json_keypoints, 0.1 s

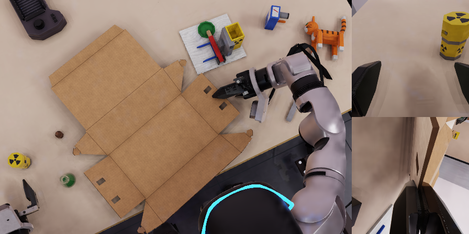R 312 -125 36, 17 87 -46, -13 48 87, 2. L 301 407 34, 96 3 -28, 0 -99 -13, 82. Camera 123 67 918, 20 -9 -98, -41 -91 0
{"right": {"points": [290.6, -229.5, 90.6, 313.0, -130.3, 25.9, 310.1, -119.5, 45.3]}, "left": {"points": [185.8, 402.7, 67.6, 300.8, 356.0, 27.6, 301.3, 457.0, 41.0]}}

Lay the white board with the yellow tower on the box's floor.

{"right": {"points": [290.7, -229.4, 91.5, 314.0, -133.7, 20.7, 309.3, -116.2, 52.0]}, "left": {"points": [185.8, 402.7, 67.6, 300.8, 356.1, 27.7, 301.3, 457.0, 41.1]}}
